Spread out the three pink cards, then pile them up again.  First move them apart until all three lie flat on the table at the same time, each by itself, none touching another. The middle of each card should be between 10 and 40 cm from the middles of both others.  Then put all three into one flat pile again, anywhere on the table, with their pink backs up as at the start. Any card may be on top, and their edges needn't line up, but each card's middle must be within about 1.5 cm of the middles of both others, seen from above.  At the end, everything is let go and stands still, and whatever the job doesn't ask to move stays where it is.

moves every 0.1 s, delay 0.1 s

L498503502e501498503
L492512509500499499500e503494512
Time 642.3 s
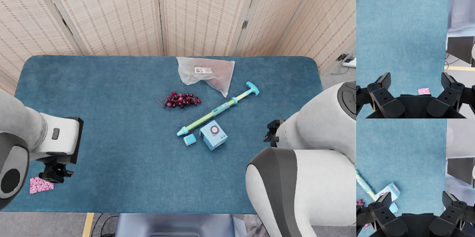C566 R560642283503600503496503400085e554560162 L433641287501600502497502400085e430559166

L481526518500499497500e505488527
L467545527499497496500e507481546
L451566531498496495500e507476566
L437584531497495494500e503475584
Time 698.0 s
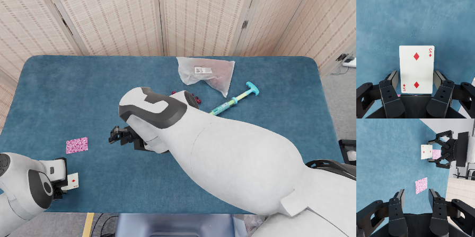C566 R446683310424564488437423489041e539566242 L391716279500600500524500403061e420557231

L502500498500500500484
L502501498500500500490
L503501497500500500491
L503499496499499500493e501500501
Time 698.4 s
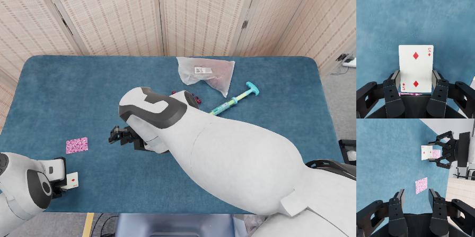C566 R446683310424564488437423489041e539566242 L390715279500600500524500403052e420557230

L504499496499499500493
L504499497499499500493e501500501
L506499498e501500502
L506499498
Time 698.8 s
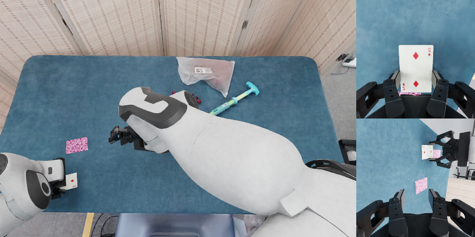C566 R446683310424564488437423489041e539566242 L390715278499600500524500403052e420557230

L506499498e500501501
L506499498e500501501
L506499499e500501501
L504499499e500501501
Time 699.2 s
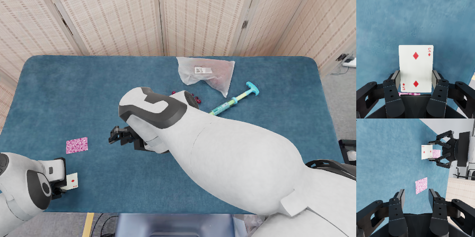C566 R446683310424564488437423489041e539566242 L390715278499600499524499403052e420557230

L503499498
L502499498
L502499498
L502499498
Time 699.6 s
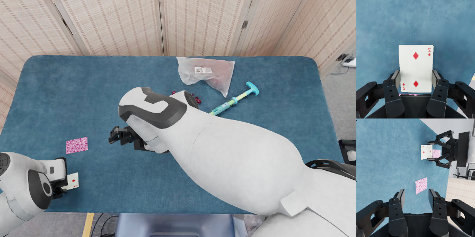C566 R446683310424564488437423489041e539566242 L391715278499600499525499403052e420557230

L502499498
L501499499
L501498499
hold
Le498501502
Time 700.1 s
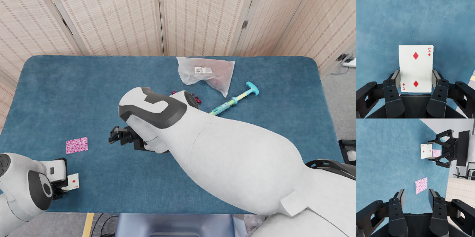C566 R446683310424564488437423489041e539566242 L391715277500600499525499403052e420557230

L500498502e498501503
L499498502e498501503
L499499503e498502503
L499499503e498502503
L498490502501500500460
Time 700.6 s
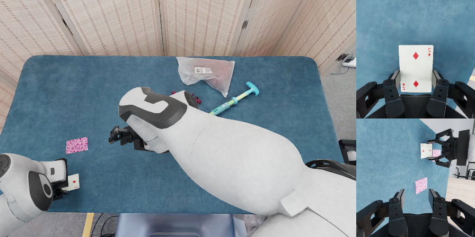C566 R446683310424564488437423489041e539566242 L392715277500600499525499403052e420556229

L499482502
L503476505501500497490
L508473508502500495490
L520473516503502490490
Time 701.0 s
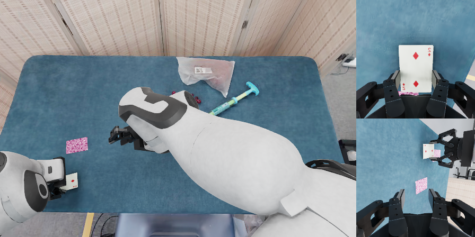C566 R446683310424564488437423489041e539566242 L392710278501600499525498403052e421555223

L529474522504502485490
L528480523504503485490
L530483529505504484490
L531485532505504483490
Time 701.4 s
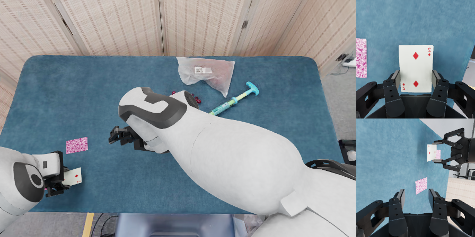C566 R446683310424564488437423489041e539566242 L400703282515599502524498403052e423553216

L525489529504503486490
L527490531504503485490
L530491533505503483490
L525494529505503485490
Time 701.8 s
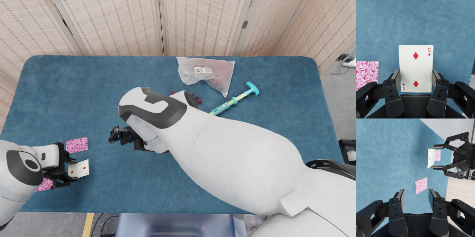C566 R446683310424564488437423489041e539566242 L410698289532595505521498402053e424552215

L526497532505503485490
L526501533504503485490
L523505531503503486490
L520510530503503488490
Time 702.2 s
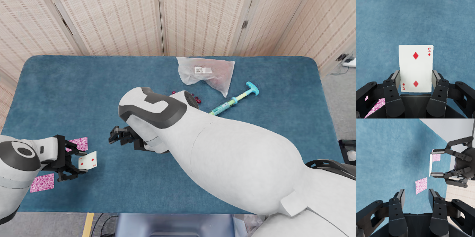C566 R446683310424564488437423489041e539566242 L419694295547588508519499402053e424553217

L517513528502502489490
L515515527502502490490
L512515525502502492490
L509515523502502493490
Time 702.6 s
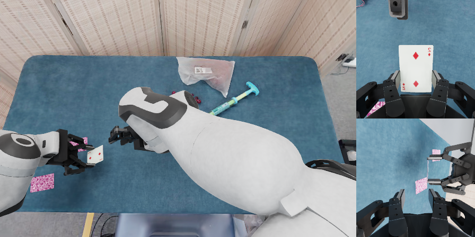C566 R446683310424564488437423489041e539566242 L425693299556582509517498402053e424554222

L508514521502501495490
L505514518502501496490
L504513518502501496490
L505513518503501496490
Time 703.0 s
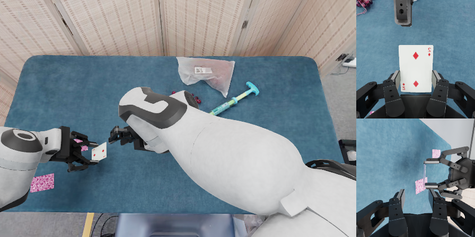C566 R446683310424564488437423489041e539566242 L427693301560580508516498401053e424555225

L505513519503500496490
L505514518503500496490
L503515516502500497490
L500515514
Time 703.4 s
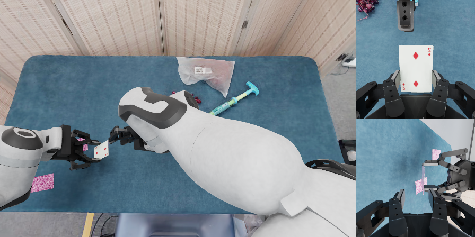C566 R446683310424564488437423489041e539566242 L429693303562578509516499401053e424555226

L499515514
L498514513
L498513513
L498514510
